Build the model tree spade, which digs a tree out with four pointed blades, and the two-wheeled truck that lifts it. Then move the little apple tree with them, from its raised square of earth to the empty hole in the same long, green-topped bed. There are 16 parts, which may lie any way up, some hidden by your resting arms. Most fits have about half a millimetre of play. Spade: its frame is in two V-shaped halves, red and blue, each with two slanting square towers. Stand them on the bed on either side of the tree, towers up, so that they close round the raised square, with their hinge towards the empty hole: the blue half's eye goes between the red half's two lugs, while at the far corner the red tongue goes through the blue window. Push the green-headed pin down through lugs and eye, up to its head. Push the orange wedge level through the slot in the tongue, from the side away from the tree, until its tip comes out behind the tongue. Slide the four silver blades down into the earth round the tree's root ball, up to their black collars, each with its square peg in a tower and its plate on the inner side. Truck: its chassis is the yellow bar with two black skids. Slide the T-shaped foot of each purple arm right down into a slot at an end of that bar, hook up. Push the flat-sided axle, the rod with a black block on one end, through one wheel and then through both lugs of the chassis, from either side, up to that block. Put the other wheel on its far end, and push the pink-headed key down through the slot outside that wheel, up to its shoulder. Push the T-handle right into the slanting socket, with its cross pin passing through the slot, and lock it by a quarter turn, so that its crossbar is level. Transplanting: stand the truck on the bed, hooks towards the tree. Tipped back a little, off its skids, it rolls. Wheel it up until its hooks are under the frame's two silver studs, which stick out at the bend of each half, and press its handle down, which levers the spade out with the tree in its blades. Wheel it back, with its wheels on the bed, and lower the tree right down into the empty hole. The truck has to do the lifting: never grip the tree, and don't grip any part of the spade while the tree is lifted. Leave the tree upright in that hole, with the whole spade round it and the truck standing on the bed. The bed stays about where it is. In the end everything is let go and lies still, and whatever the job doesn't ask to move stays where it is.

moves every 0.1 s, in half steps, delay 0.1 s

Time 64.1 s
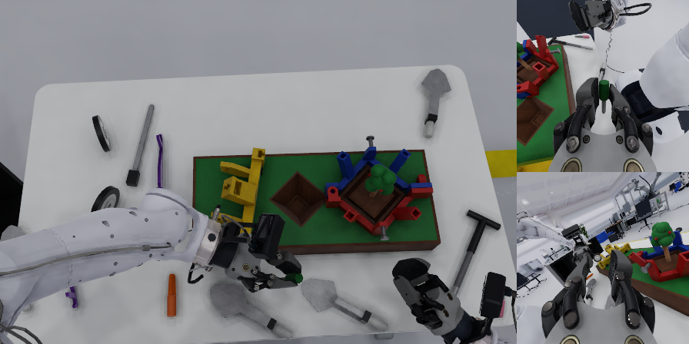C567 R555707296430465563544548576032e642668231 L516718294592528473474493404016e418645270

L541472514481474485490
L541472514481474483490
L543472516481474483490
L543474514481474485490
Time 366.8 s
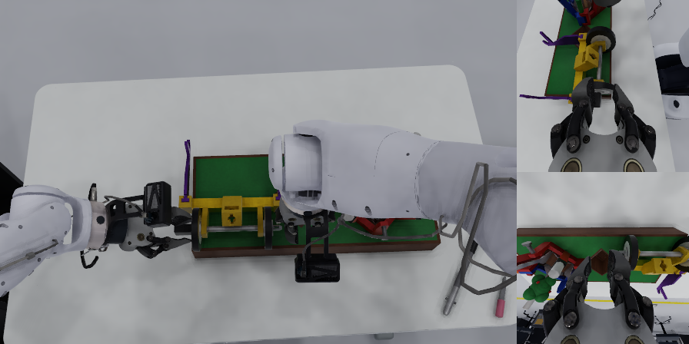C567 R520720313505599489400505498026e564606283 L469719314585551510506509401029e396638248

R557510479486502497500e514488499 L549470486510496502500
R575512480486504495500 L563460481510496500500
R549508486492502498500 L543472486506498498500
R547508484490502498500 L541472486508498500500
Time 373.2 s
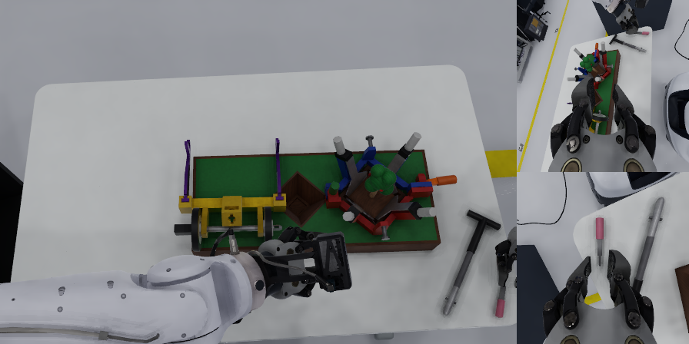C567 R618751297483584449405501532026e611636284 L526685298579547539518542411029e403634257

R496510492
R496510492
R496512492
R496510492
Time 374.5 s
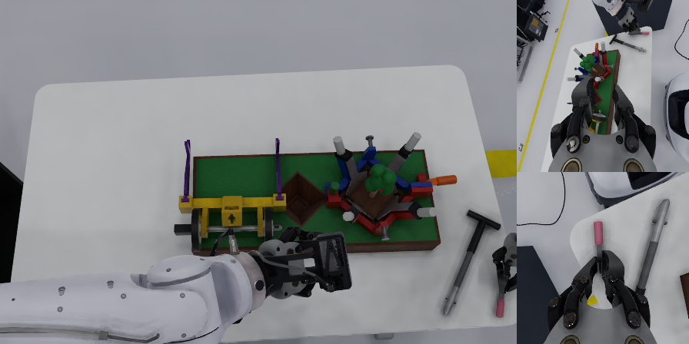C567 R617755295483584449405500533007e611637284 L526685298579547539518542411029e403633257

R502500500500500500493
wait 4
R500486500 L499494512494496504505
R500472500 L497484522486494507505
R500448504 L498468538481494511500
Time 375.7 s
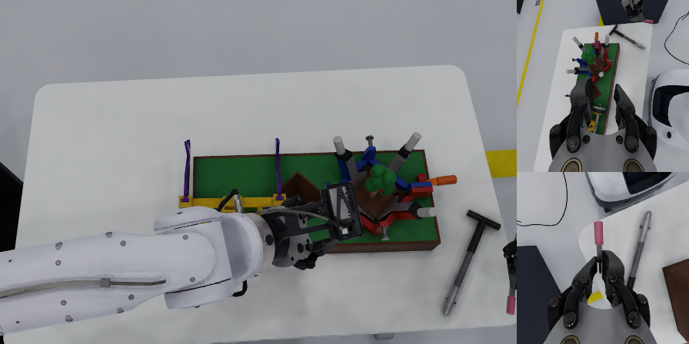C567 R617742295482584449406500533007e612626282 L524680306571562533522525406034e407627261

R488446509504506506493 L500466540486494509500
R473460515503514512493 L500464542482492509500
R457462516503524520493 L498464548471490513500
R449464522505528524493 L499454560471488515500e552480535
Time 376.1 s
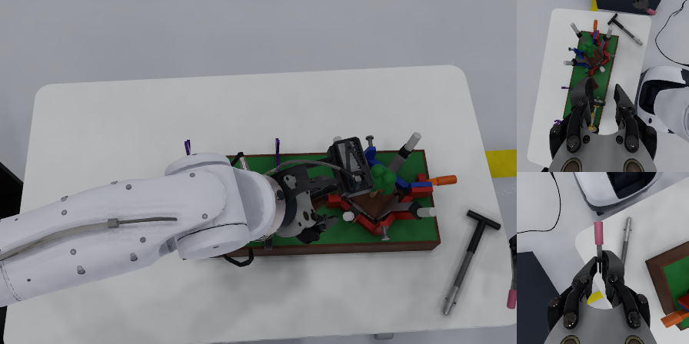C567 R613733297472583452409493541007e615619279 L524675312563573524526509404034e413622265

R447466524505528526493e521488483 L497454562471486515500e558482535
R445468523505528526493e519490483 L501454556471488513500
R449468522505528524493 L497456558471488515500
R447466520505528524493 L501464556473488513500
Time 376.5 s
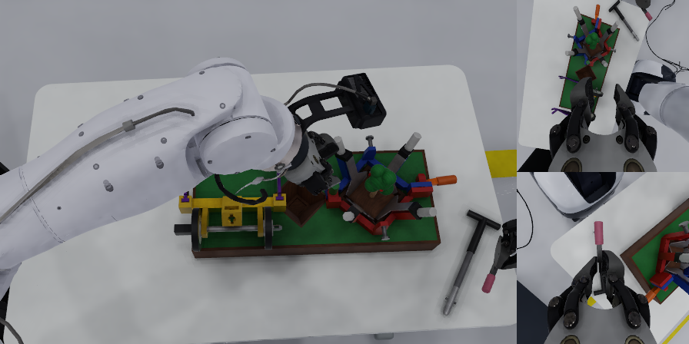C567 R602726301448577463422476558007e620617275 L523667323552585510534491406034e425617272

R447466522505528526493 L504472552477488511500
R445466523505528526493 L508496534486492507500
R447466524505528524493 L515512521494496502500
R445464523505528526493 L508516506
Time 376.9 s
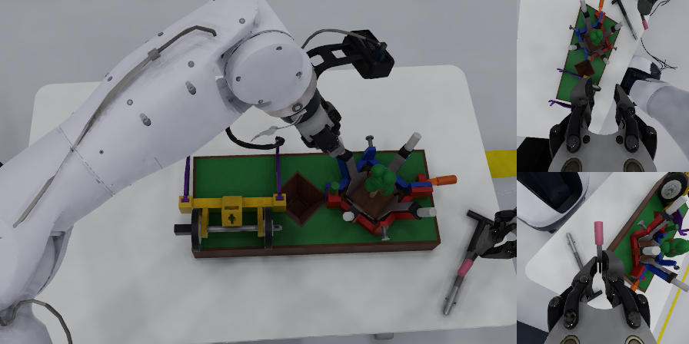C567 R591720306429567478442462572007e626616270 L524664331546589501540480411034e438615277

R447464522505528526493 L502508500
R447466522505528526493 Le504480494
R447464522505528526493 Le504476494
R447464522505528526493 L498500504
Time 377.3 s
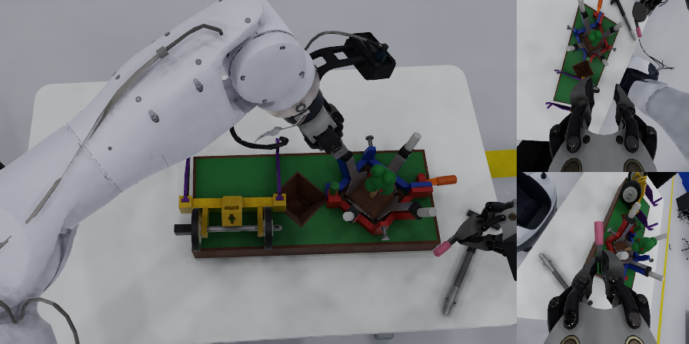C567 R581713310415553497466451580007e632617264 L525666331547588500541479411034e439615277

R445464521505528526493
R445464521505528526493
R447462520505528526493
R447462520505528526493
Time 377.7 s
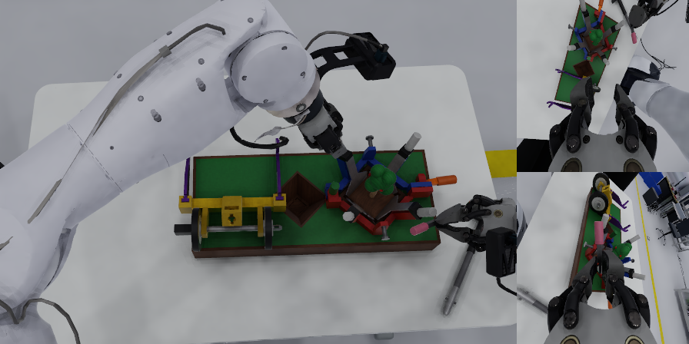C567 R570707315408536517494444583007e637619259 L525666331546589500540479411034e440613277

R447464518503528526493 Le504482494
R447466518503526526493 Le504480494
R447466518503526526493 L496500502
R447468518503526526493
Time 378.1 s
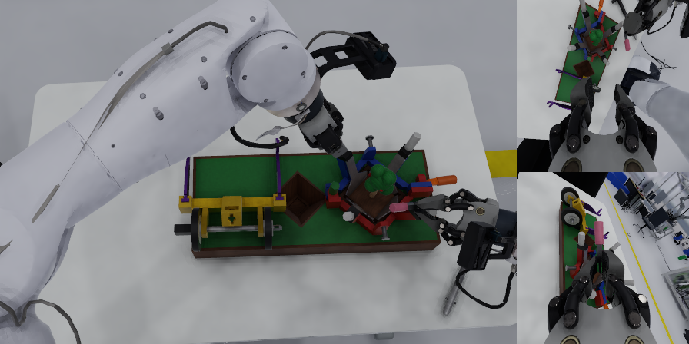C567 R560700320409518538521443579007e640623256 L525666331546589500540479411034e440611276

R445468515503526526493
R445468515503528526493
R445468513503526526493
R443470511503524526493
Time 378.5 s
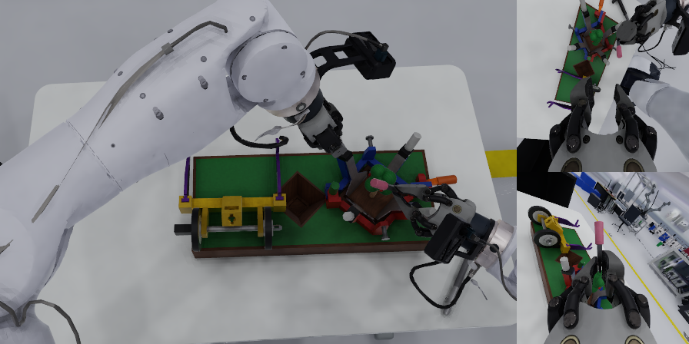C567 R551693325418500557548446569007e639629258 L525666331546589500541479411034e440611276

R447472512503522524493 Le504486496
R462484502499512516493 Le504484494
R468486502499510514493
R472482509501514514493
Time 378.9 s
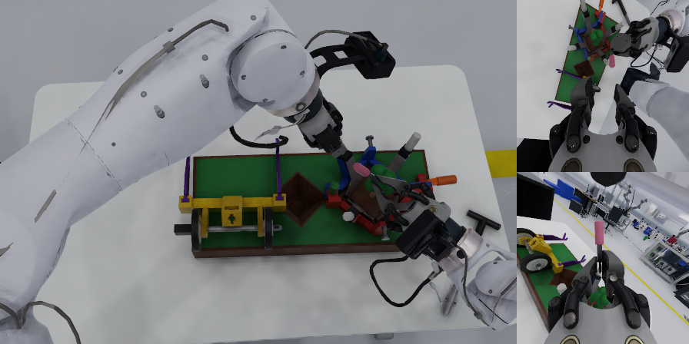C567 R543688328428489569565453560007e636635264 L525665331546589501541479411034e441609275

R468482504501512514493
R474486505502510510493
R482492501502504506493
R484492501502502506493
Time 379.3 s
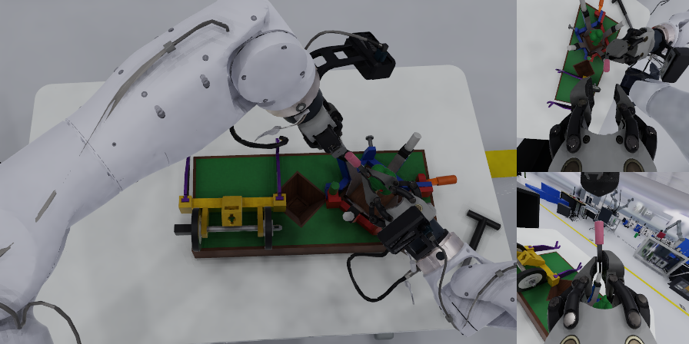C567 R538685329436483575574458553007e633640267 L525666331546589500541479411034e441609275

R488492503502506506493
R486488505502506506493
R484490503500506508493
R482488503502506508493e494526502 Le504488496
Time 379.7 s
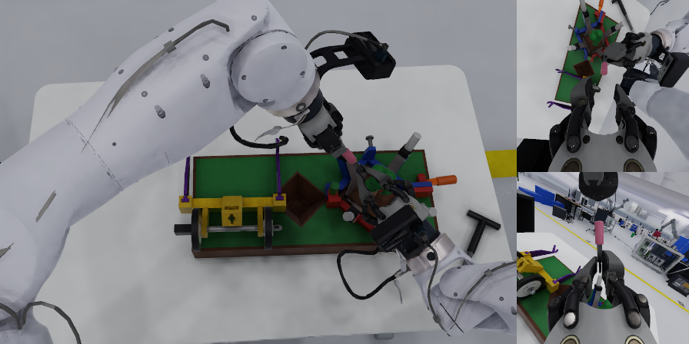C567 R537684330440480577577460549007e631642269 L525666331546589500541479411034e441609275

R486492499e500522496 Le504488496
R494496500
hold
hold
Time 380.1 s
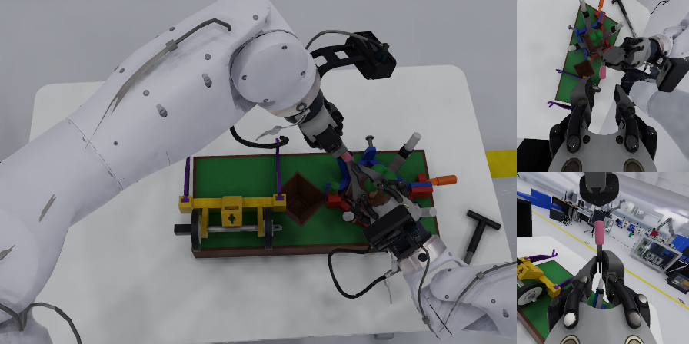C567 R535683330442478578579462548007e630646269 L525665331546589500540479411034e441608275

hold
hold
hold
hold
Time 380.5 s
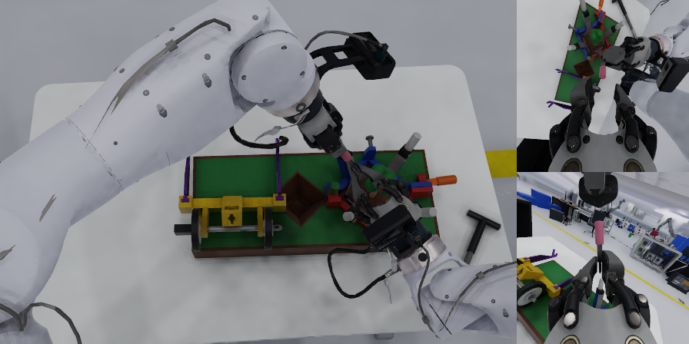C567 R535683331442477578579462548007e630646269 L525666331546589500541479411034e442608275

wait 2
L504506500498498500500
L506510502494498502500
L504512504494498502500
L502514506494496500500
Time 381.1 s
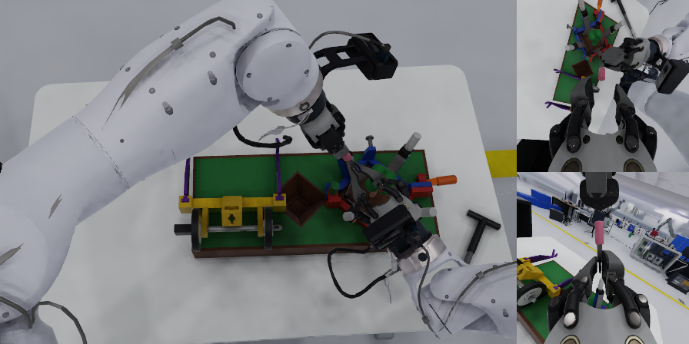C567 R534683331442477578579462548007e630646269 L526667331546589499541478412034e443608276

L502514504492496500500
L504514504492496502500
L504512504
L504514502
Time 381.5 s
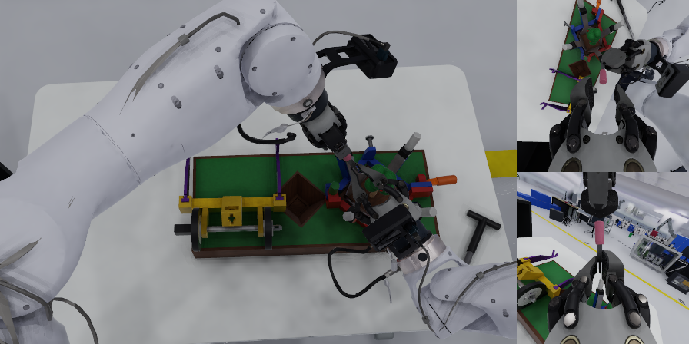C567 R534683331442477578579462548007e630646269 L527669332546589496543474414034e445610277

L504512500
L504514500
L506514500
L504514500e506496498
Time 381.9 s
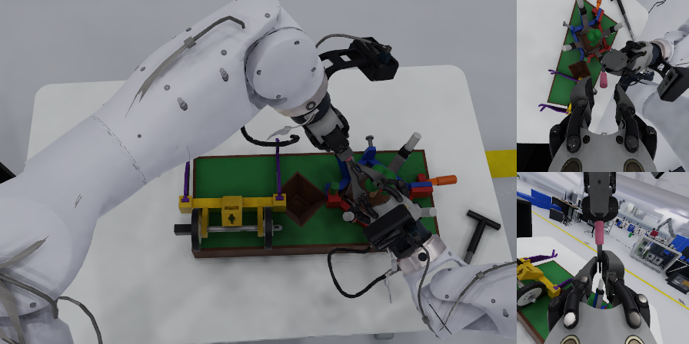C567 R534683331442477578579462548007e630646269 L528671332546589495543473414034e446611277

L504514500e506494498
L502512502
L504510500
L506512498
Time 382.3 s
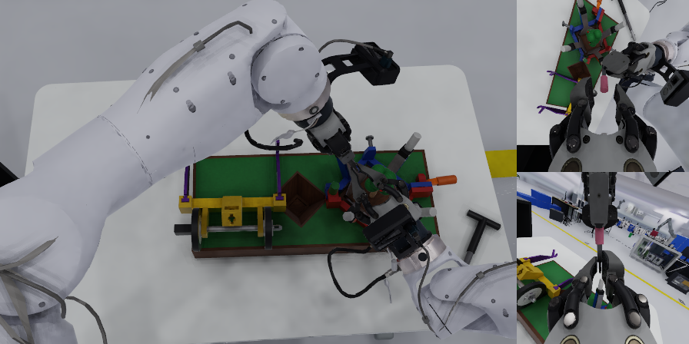C567 R534683331442477578579462548007e630646269 L529673332546589496543473414034e448611277

L504516498
L504514498
L502508500
hold
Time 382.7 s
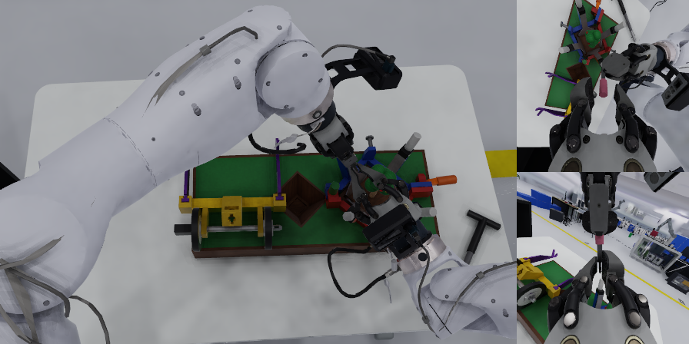C567 R534683331442477578579462548007e630646269 L530675331546589495543473414034e448611278

hold
hold
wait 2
L498500500500500500466
L498500500500500500466
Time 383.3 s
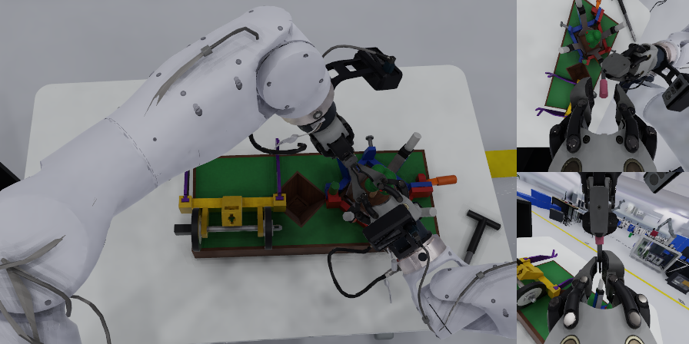C567 R534683331442477578579462548007e630646269 L530676331546589495543473414027e448611278

L500500500500500500479
L500500500500500500487
L500500500500500500487
L500500500500500500487
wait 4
R500500500500500500516
R500500500500500500516
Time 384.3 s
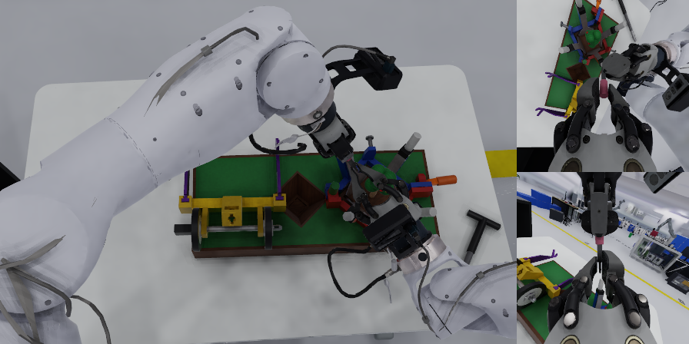C567 R534683331442477578579462548008e630646269 L530676331545589495543473414014e448611278

R500500500500500500513
hold
hold
hold
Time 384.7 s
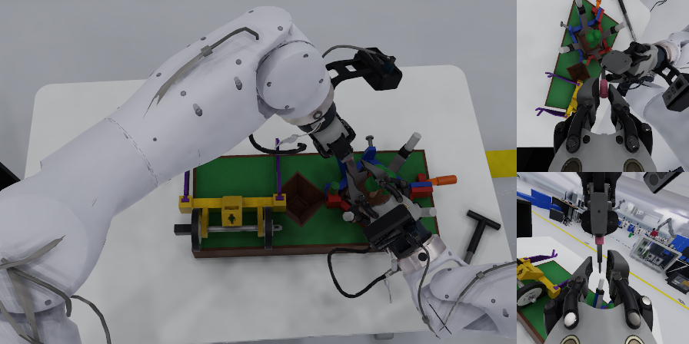C567 R534683331442477578579462548022e631646268 L530676331545589495543473414014e448611278

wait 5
R506502492
R513506483
R523518469498496498500
R530528459494492494500
R534540460493484488500 L490512496502506504490
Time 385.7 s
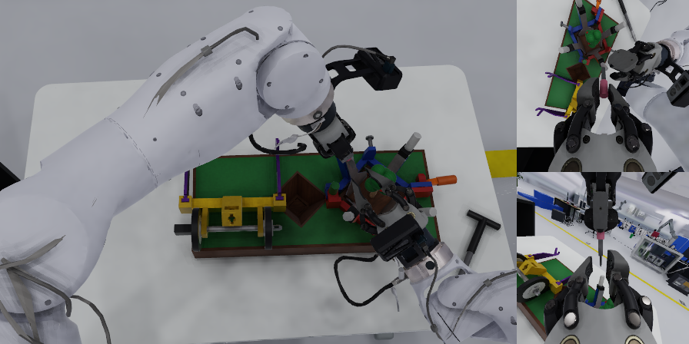C567 R537685326440478577578462550022e633645266 L530676331545589495543473414014e448611278

R532548461493476484500 L482524491504512508490
R538554466493476482500e532480459 L469542484505518516490
R538554468491476480500e528482461 L461556480507524520490
R527532483495488488500 L475536485503514512490
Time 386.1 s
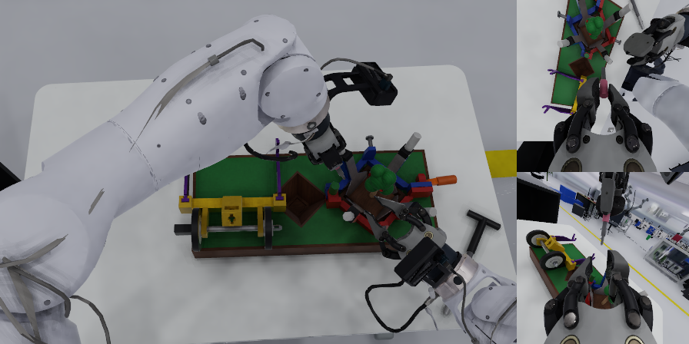C567 R543695317425490565562457565022e639641259 L525682330537593495536480409014e448612278

R525530483496488490500 L477534485503514512490
R525544469495476486500 L467546482507522518490
R525534481495486488500 L477536485503516514490
R525532483497486488500 L477536483503516514490
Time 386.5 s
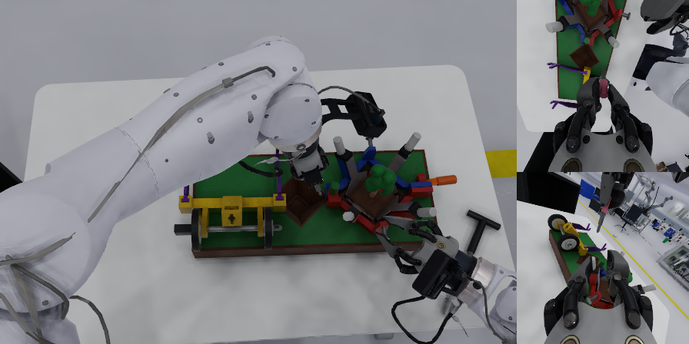C567 R547702312417500555549455574022e641638256 L519690327526596494527487405014e448612278

R525542469493478486500 L465550482507522518490
R525534483495486488500 L477538483503516512490e494512504
R523530481497486488500 L477536483503516514490e496514504
R523538471495480486500 L471542483505520516490
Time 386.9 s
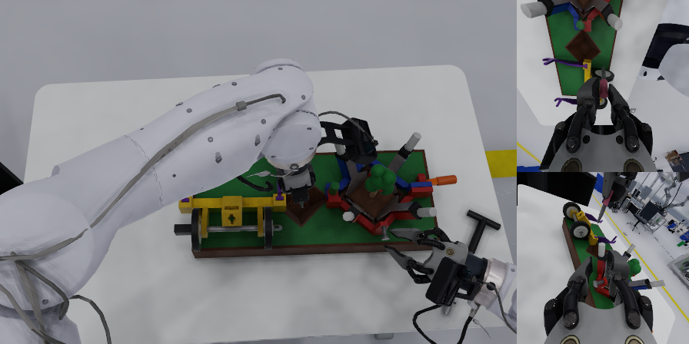C567 R551709308411509544535454581022e642636255 L514698324515599496516493402014e448613278

R523532479494486490500 L477538481501516512490
R515520489496490494500 L483532485502512510490
R511518488498490494500 L484532489504512508490
R511516488498492494500 L487532487502510508490
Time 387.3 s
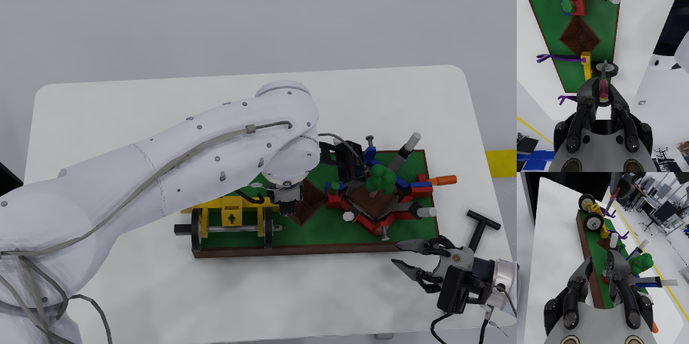C567 R555715304407516534523454586022e642635255 L509705322506600498506498400014e447614279

R508514490498494496500 L488526489500508506490
R504510494 L494518492500506504490
R502506496 L498516494
R500504496 L500516496500504502490
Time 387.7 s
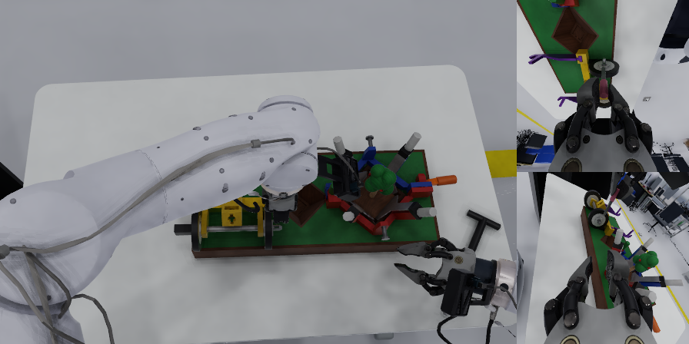C567 R556717302407519531519454587022e641635256 L507709321502600498502498400014e448615279

R500502496 L498516496
L500516496
L500516498
L500512498
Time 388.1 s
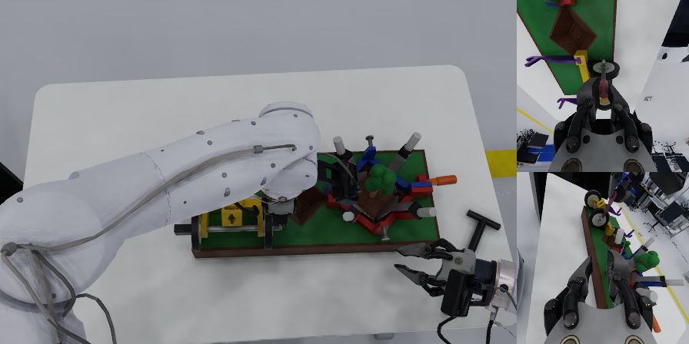C567 R556717302407519531519454587022e641635256 L506712321501600499500499400014e448617279

L500506498
hold
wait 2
L500506500500502502490
L500510500
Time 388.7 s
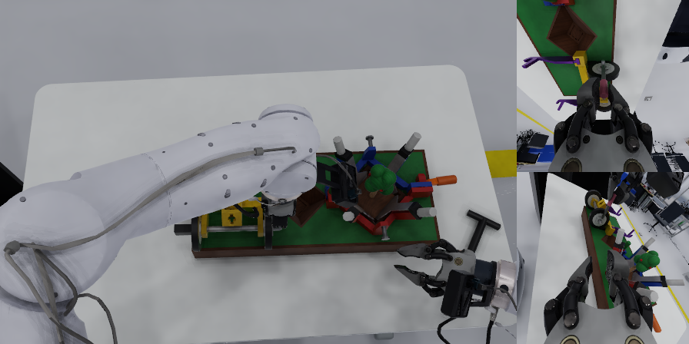C567 R556717302407519531519455587022e641635256 L506713320501600498500498400014e448617280

L502510500
L500508500
L500508500
L500508500
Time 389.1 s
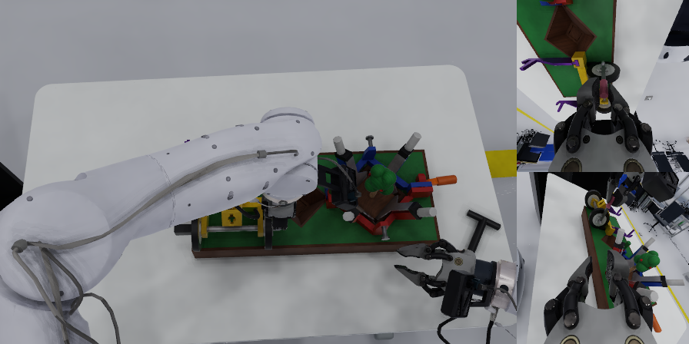C567 R556717302407519531519455587022e641635256 L506715320500600498500498400014e449618280

L502508500
L500500500
L500500500
hold
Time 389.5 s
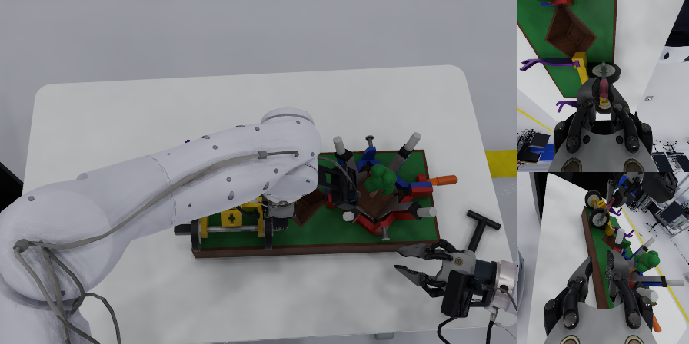C567 R556717302407519531519455587022e641635256 L507715320500600499500499400013e449618280

hold
L500494500
L500486500
L500488502
L502494500
hold
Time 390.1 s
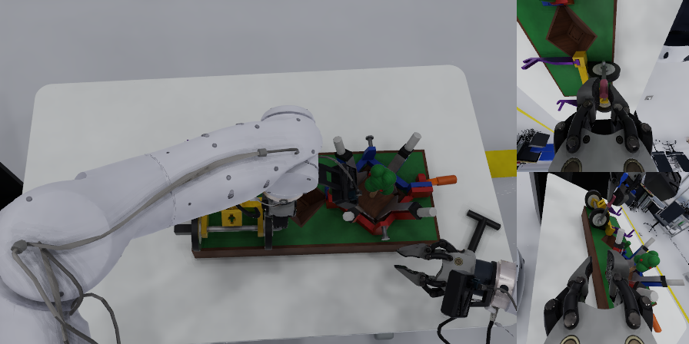C567 R556717302407519531519455587022e641635256 L507714320500600498500498400013e449618280

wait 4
L500502498
L500506498
L500508500
L500510500
L500510502
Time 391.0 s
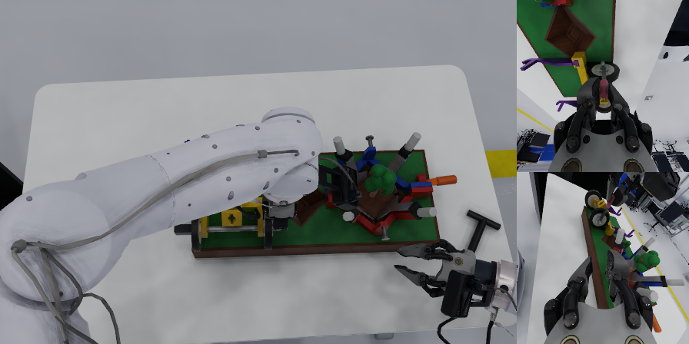C567 R556717302407519531519455587022e641635256 L507715320500600498499498400013e449618280

L500510502
L500510500
L500516500
L500500500
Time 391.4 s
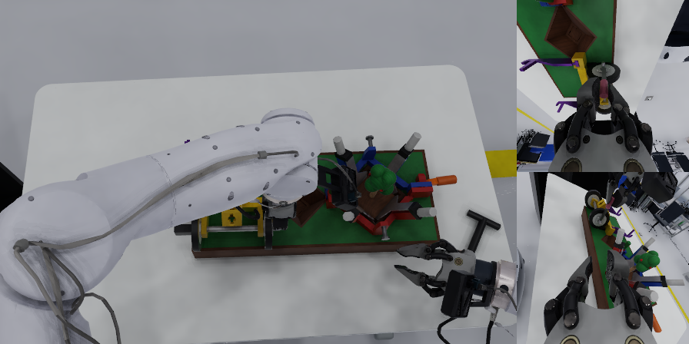C567 R556717302407519531519455587022e641635256 L507715320501600499500499400013e449619280

L500500500
hold
hold
hold
